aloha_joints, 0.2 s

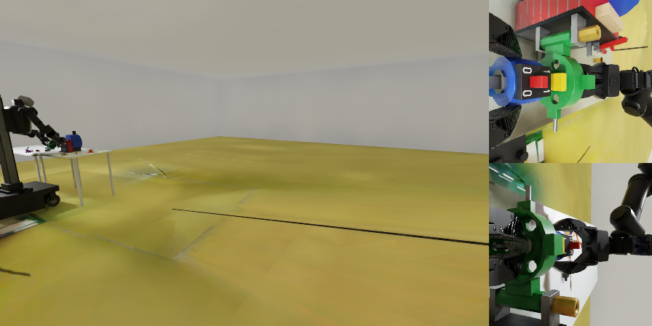R joints -14 -43 53 -85 -27 -21 46, 316 -12 121, 5 97 -26, 100 -5 0, 14. L joints -8 48 -34 -98 15 -1 -60, 322 79 117, -6 -86 -50, -100 8 0, 62. Camera -1644 -3842 562, 90 38 -21, 39 -92 0
[-0.137, 0.843, -0.601, -1.703, 0.262, -0.015, -1.039, 0.68, -0.249, -0.757, 0.922, -1.489, -0.473, -0.359, 0.808, 0.15]

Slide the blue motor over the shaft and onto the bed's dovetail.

[-0.140, 0.835, -0.607, -1.714, 0.255, -0.002, -1.032, 0.64, -0.249, -0.757, 0.922, -1.489, -0.473, -0.359, 0.808, 0.00]
